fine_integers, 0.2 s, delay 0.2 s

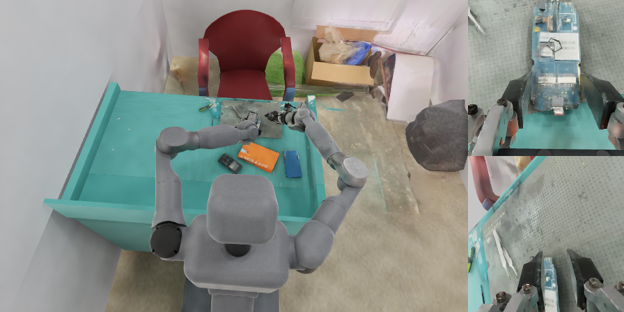R 774 -127 50, 54 51 -67, -15 -73 -67, 25. L 695 -56 29, 62 -14 -78, -22 -98 0, 47. Camera -179 17 1212, 51 2 -86, 7 -100 2
77361,-12698,5004,-23523,4495,-6200,2482,69465,-5555,2850,28752,-3176,10208,4710

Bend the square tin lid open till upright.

77382,-12739,5103,-23535,4460,-6228,2402,63211,-4537,4447,27836,-5423,10095,3250
